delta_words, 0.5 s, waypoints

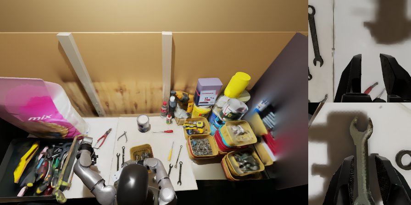R -210 1040 184, -40 86 -31, -59 1 80, 23. L -389 920 268, 3 98 -18, -99 1 -15, 21. Camera 1051, 2 75 66, 100 -2 0

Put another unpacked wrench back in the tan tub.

R right 1 down 3 near 1 ccw 1 close 22 L right 1 tipaway 0 close 1
